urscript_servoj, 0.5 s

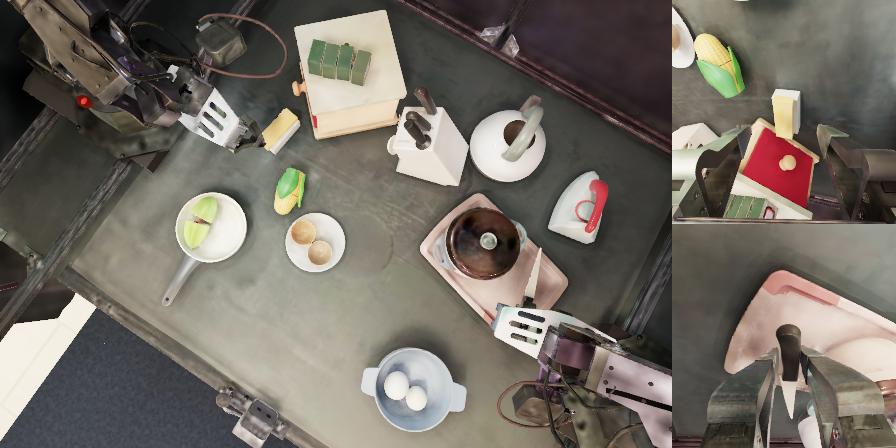R joints 5 -15 58 -17 44 -89, 32 -254 57, 21 7 -97, -27 96 1, 16. L joints -13 -32 65 37 49 -117, 41 264 91, 35 -32 -88, 18 94 -27, 62. Camera -101 1 726, 14 9 -99, 53 -84 0
servoj([0.0790, -0.2676, 1.0174, -0.2973, 0.7761, -1.5593]) # right
rq_move(191) # right
servoj([-0.2322, -0.5583, 1.1431, 0.6379, 0.8576, -2.0464]) # left
rq_move(2) # left

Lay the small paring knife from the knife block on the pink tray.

servoj([0.0540, -0.1341, 1.0513, -0.3210, 0.6508, -1.5509]) # right
rq_move(255) # right
